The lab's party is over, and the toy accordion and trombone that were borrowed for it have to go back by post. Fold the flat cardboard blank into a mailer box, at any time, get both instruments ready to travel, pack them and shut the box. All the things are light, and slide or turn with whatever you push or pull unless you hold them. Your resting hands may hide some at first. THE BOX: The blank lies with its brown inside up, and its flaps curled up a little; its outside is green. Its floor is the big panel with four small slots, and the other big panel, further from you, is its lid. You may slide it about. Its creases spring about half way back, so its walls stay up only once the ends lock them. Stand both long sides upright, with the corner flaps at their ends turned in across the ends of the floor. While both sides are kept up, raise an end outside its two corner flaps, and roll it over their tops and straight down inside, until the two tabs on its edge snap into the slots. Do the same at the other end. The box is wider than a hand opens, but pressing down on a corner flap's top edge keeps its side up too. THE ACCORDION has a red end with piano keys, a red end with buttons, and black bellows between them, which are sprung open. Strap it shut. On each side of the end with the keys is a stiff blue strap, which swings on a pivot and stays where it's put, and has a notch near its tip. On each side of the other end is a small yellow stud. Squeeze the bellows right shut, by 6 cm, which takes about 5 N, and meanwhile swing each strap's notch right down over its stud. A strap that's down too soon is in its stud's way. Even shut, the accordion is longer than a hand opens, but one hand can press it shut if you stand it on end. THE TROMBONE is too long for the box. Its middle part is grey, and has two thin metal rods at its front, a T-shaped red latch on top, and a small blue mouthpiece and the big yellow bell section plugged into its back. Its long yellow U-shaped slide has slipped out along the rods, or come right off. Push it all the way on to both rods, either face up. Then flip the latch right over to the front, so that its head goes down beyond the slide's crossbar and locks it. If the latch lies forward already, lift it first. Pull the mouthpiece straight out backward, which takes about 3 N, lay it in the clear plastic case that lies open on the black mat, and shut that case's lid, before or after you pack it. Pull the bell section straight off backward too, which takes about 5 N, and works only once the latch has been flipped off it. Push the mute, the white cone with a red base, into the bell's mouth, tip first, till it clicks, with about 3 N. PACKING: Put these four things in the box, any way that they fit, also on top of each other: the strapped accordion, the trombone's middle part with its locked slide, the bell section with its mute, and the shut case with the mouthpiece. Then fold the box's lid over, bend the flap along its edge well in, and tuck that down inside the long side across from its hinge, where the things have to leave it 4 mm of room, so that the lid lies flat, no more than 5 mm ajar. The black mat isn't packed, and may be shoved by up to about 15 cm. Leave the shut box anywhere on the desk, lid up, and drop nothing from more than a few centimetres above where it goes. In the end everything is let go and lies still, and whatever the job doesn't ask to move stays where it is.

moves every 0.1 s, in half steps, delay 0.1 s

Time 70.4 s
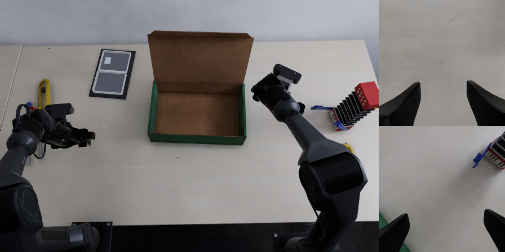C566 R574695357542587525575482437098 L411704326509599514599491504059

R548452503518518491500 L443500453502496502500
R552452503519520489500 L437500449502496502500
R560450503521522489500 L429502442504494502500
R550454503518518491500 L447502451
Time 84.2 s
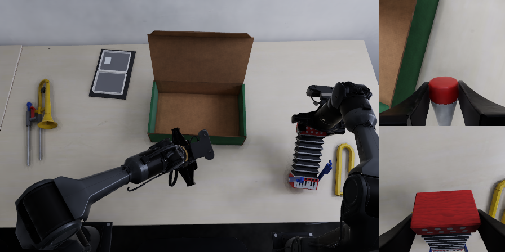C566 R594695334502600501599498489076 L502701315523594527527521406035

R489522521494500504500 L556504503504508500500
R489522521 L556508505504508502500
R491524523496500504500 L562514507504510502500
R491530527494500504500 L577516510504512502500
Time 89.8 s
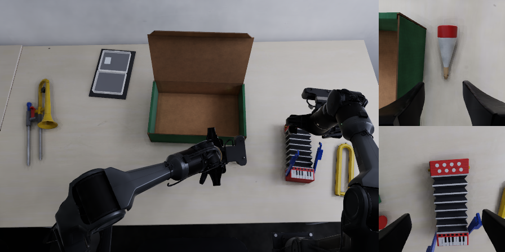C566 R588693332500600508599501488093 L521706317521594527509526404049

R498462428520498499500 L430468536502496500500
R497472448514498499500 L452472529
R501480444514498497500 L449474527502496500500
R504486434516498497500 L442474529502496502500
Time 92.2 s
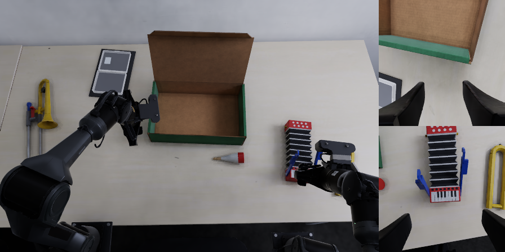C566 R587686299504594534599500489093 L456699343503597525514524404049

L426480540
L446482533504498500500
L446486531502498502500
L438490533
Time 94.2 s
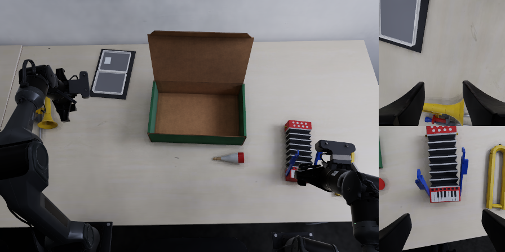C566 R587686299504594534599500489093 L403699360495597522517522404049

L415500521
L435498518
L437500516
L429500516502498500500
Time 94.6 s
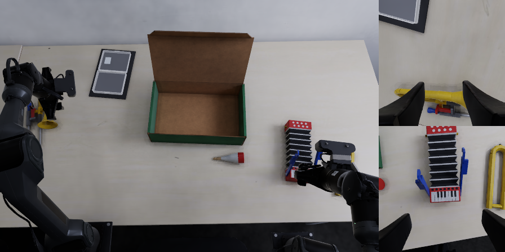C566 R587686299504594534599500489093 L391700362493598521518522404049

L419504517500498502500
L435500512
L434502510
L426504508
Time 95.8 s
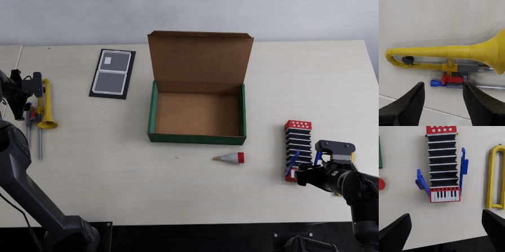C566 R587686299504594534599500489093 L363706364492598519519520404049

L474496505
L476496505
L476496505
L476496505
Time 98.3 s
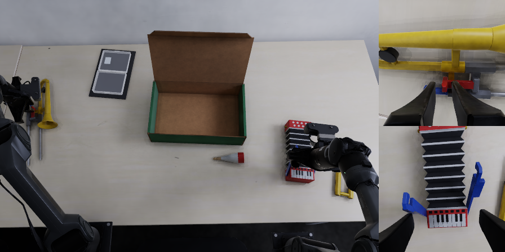C566 R589702313501599516599501488086 L357720365498599512522512403021

R509552558486500499500
R506544544490500499500
R504540532492500498500
R503536526
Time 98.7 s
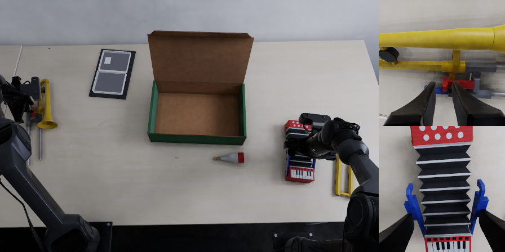C566 R590710321500600508599501488086 L357720365497599512522512403021

R503532522496498498500
R503528520
R503524516
R503522512
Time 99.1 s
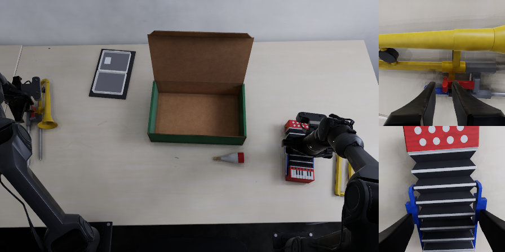C566 R590715324500600506599501488086 L357720365497599511522512403021

R503520510498498498500
R500522508
R500522508
R500518508
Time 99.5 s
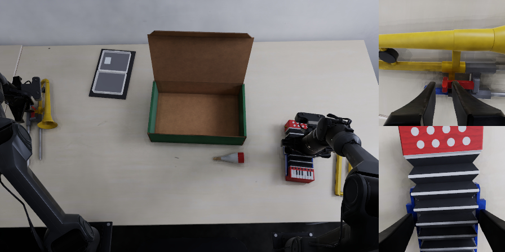C566 R590717324500600506599501488086 L357720365497599511522511403021

R500518506
R500518504
R500518504
R500518502
R500516502
R500518502
R500518502
R500516502
R498502498496498498513 L500500500500500500479
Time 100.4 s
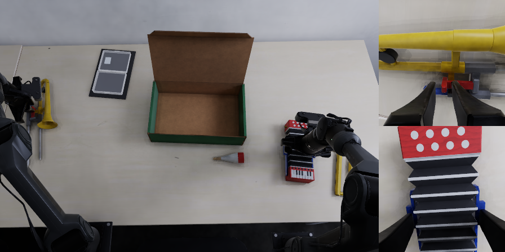C566 R591717325500600506599500487086 L357720365497599511522511403021

R498486492496498498513 L500500500500500500479
R496490468498498498507 L498498502500500500493
R495492450502496498500 L498498502500500500494
R495506446 L507496490502496500494
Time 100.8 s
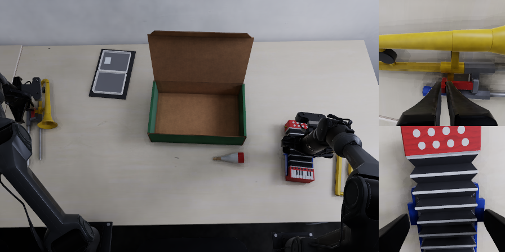C566 R590716323500600506599500488098 L357720365497599511522511403006

R496520458502496498500 L519492479502492500494
R499530482 L536492458500482500494
R502538494 L545486447502476500494
R502530500 L534486462502482502494
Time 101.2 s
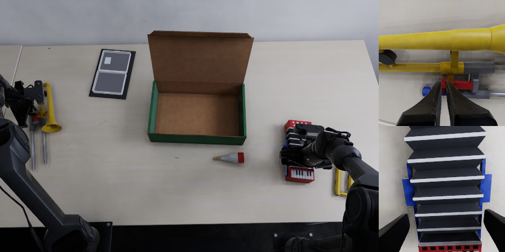C566 R589719317501600508599500489098 L363720358498600508530509405006

R502522498 L534486464504480502494
R502512496 L540486460506478504494
R502508496 L540488462506478504494
R502508494 L544488460506478504494
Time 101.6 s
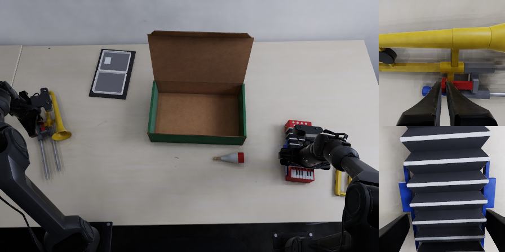C566 R589721317501600509599500489098 L369720350497600507539507408006

R502506496 L548488459506476504494
R502504498 L544488464506478504494
L548490463506476504494
L550490461506474504494
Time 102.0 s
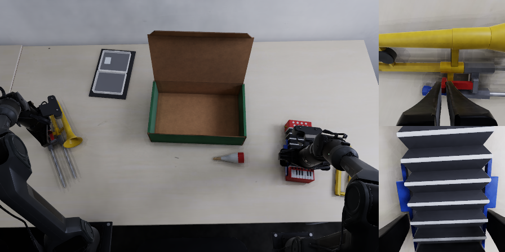C566 R589722316501600507599500490098 L380719341496600506551507415006

L546490465506478504494
L550490465506478504494
L554490465506476502494
L550492469506478502494
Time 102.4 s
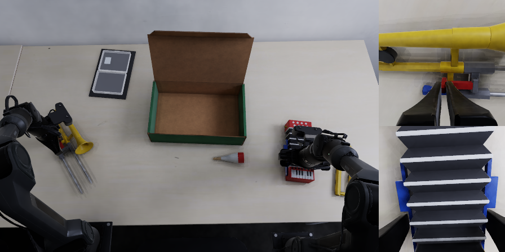C566 R589722316501600507599500490098 L388719333494600505561507421006

L552492469506476502494
L558492469506476504494
L553492473506478504494
L557494473506478502494
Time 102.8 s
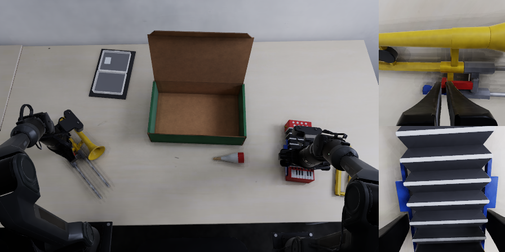C566 R589722316501600507599500490098 L398719326493600504570508429006

L561494473508476502494
L557494477508478502494
L561494477506476502494
L565494476506476502494
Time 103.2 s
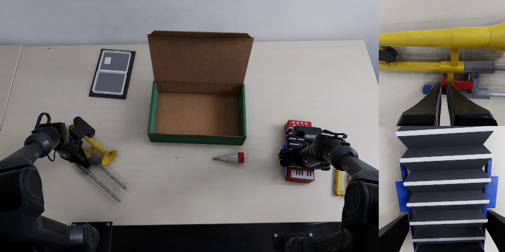C566 R589722316501600507599500490098 L410719319491600503579509440006

L559494481506478500494
L563494480506478500494
L569494480506478500494
L563494482506478500494
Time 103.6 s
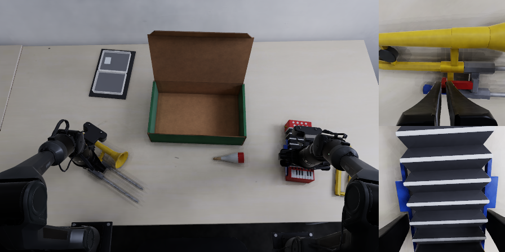C566 R589722316501600507599500490098 L420719314490600502585509448006

L567496480504478500494
L571496480504478500494
L565496480504480500494
L567494480502478500494
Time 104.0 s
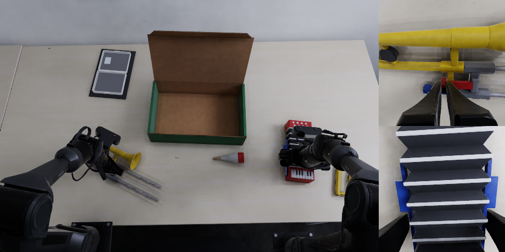C566 R589722316501600507599500490098 L431719310490599503590511458006

L573494480502476500494
L567494484502478500494
L573494488504478498494
L582494491504478498494
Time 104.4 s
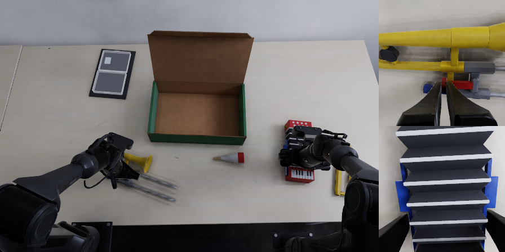C566 R589722316501600507599500490098 L442718306488599501594512468006

L576496494502480498494
L580496494502478498494
L584496493502476498494
L578496496502478496494
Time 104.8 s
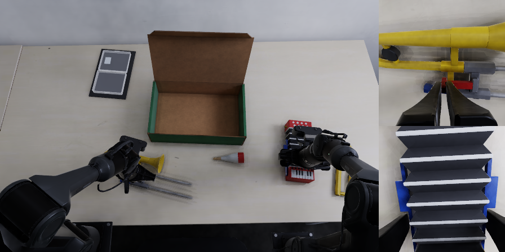C566 R589722316501600507599500490098 L454718304487599501596513477006

L582498495500478496494
L586498495500478496494
L580496496500480498494
L578496498500480498494
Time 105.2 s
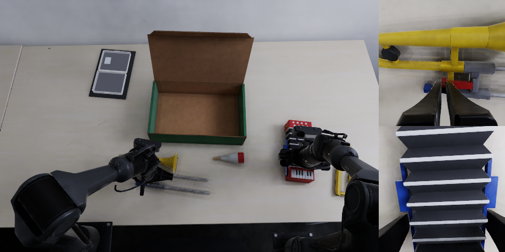C566 R589722316501600507599500490098 L468718302487599500599513489006

L572498498500482498494
L564498498500484498494
L556498499500486496494
L548500499500488496494
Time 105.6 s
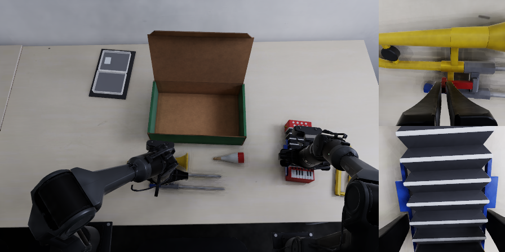C566 R589722316501600507599500490098 L477718301487599500599513496006

L542500502500490498494
L532500502500492498494
L528500502500494498494
L526500503500494498494
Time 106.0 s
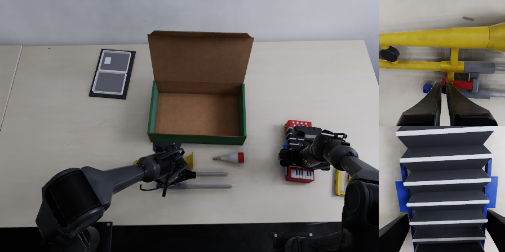C566 R589722316501600507599500490098 L482719301487599499599513500006

L528500502500494496494
L530500502500494496494
L530500502500494496494
L524500503
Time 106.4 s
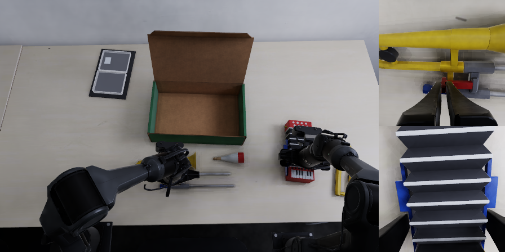C566 R589722316501600507599500490098 L485719301487599499599513502006

L518498501
L512498501
L512498503
L512498503
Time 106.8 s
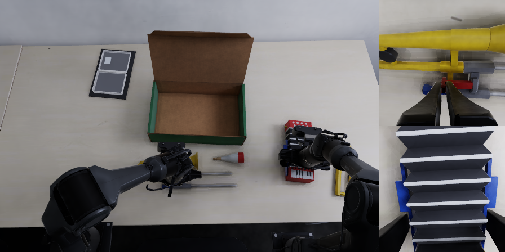C566 R589722316501600507599500490098 L486719301487599499599513503006

L512498503
L508498502
L504498502
hold
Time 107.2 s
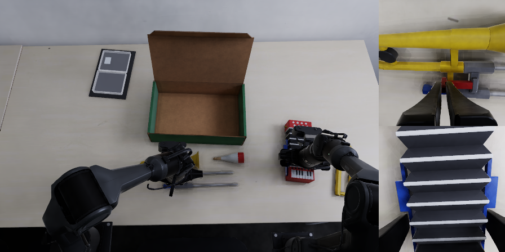C566 R589722316501600507599500490098 L487719301488599499599512504006

hold
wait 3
R500500498500502500479 L500500500500500500528
R502500498500502500479 L500500500500500502528
R502500498500502500490 L500500500500500502519
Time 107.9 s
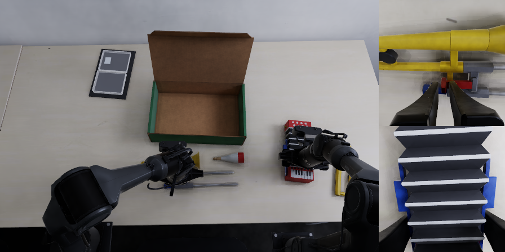C566 R589722316501600507599500490086 L487719301489599499599511504022

R500500498500502500493
R498496508500486500493 L496478498
R495492518500470500493 L496454498
R493492524500462500490 L489446525502502498500
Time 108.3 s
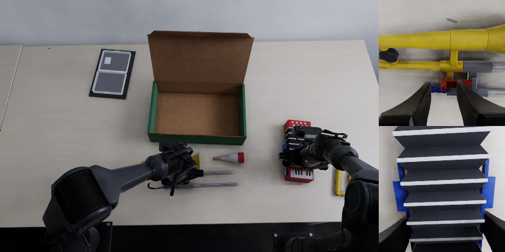C566 R589722317501600507600499493085 L487718301488599498599512504032

R493494526500462500490 L483446551504502494500
R491496525500466502490 L476452571504504492500
R491496517500478502490 L479466557502504494500
R491496517500478502490 L477466557504506494500
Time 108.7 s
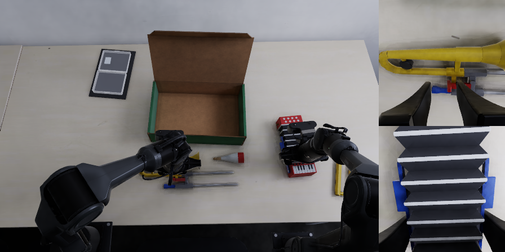C566 R590721321500600508599499513085 L485710308490599499599510504032

R491496517500476502490 L473462562506506494500
R489496521500470502490 L468458574508506492500
R491496517500478502490 L475466555506504494500
R491496517500478502490 L473468558508506494500
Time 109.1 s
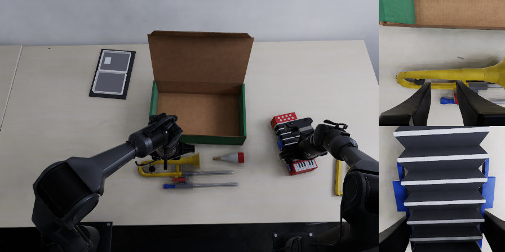C566 R589721324499600508596499527085 L480705319493600501600507502032

R489496519500474500490 L469466564508506494500
R489496521500470500490 L466462576510506493500
R489496517500478502490 L473470558508506496500
R489496515500476502490 L473478558508506496500
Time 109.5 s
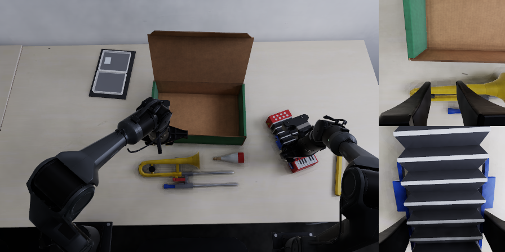C566 R589721326499600507592499538085 L477701328496600505600504501032

R487496517500474502490 L470484566508506496500
R487496521500470502490 L466484580510506497500
R487496517500476502490 L473488560508504498500
R487496517500476502490 L475496561506504498500
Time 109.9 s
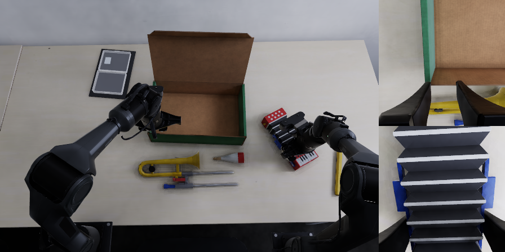C566 R589722329497600507585499552085 L472698340499600510600501499032

R485496519500474502490 L474504570506504500500
R485496521500470502490 L468506582508506500500
R487496515500476502490 L475504559506504500500
R485496519500470502490 L486522535
